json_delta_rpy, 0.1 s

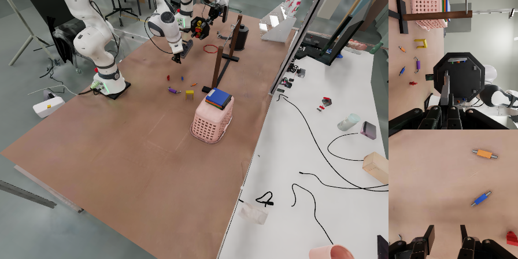R 323 -173 142, 1 41 -91, -8 -91 -41, 42. L 368 143 289, 3 -99 -10, 0 -10 99, 6. Camera 861 -1149 871, -22 54 -81, 89 44 6

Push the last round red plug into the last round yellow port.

{"right": {"position": {"x": -6.9, "y": -9.2, "z": -5.3}, "rotation": {"roll": -2.7, "pitch": -0.1, "yaw": -0.1}}, "left": {"grip": 0.00}}
